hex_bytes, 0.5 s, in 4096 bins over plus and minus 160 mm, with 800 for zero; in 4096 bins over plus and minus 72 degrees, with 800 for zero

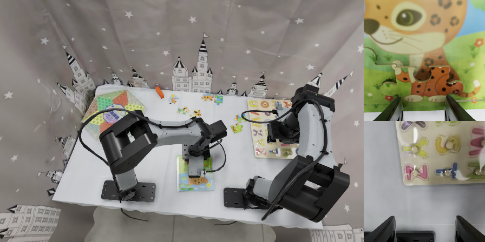R 344 692 290, 0 100 0, 100 0 -6, 54. L 50 807 263, -1 100 -1, -100 -1 -4, 38. Camera 827, 0 88 47, 100 0 0

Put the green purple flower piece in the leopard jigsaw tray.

80080080080080080070E8068017F48037F280271E
